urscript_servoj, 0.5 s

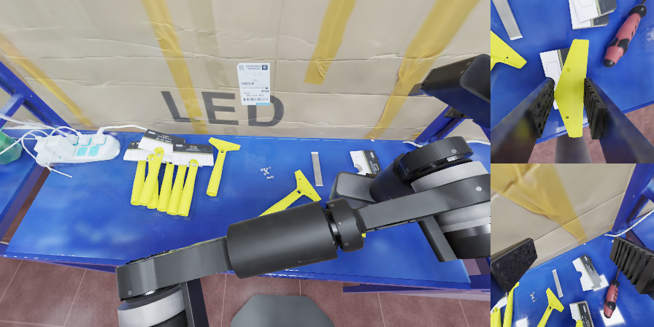R joints 126 -105 -92 -99 -17 92 28, 588 -207 240, 69 -3 -73, -37 -88 -31, 79. L joints -114 -113 163 -79 -10 95 -61, 423 -92 87, 16 -18 -97, -28 -95 13, 29. Camera 252 139 559, 51 5 -86, 3 -100 -3
servoj([2.1984, -1.8321, -1.5978, -1.7289, -0.2961, 1.6021, 0.4811]) # right
rq_move(2) # right
servoj([-1.9907, -1.9666, 2.8441, -1.3768, -0.1816, 1.6523, -1.0696]) # left
rq_move(161) # left

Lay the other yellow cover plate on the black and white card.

rq_move(1) # right
servoj([-1.9307, -1.9774, 2.8110, -1.3382, -0.1094, 1.6176, -1.0200]) # left
rq_move(181) # left
